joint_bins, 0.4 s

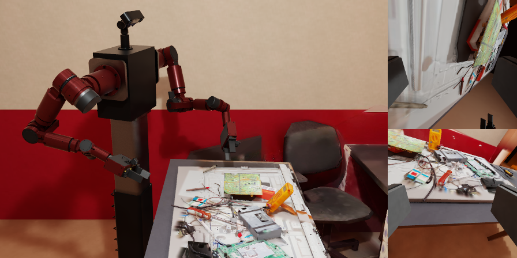R joints 52 -93 77 116 -51 -14 -155, 291 -427 169, 93 1 -36, 12 -95 29, 78. L joints -111 -110 117 -74 -24 60 -58, 527 55 106, 32 -71 -63, 38 -52 77, 78. Camera 990 -1736 911, -32 88 -34, 94 34 0

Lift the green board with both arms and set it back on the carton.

128 128 128 128 128 128 128 255 129 119 133 148 121 94 113 254
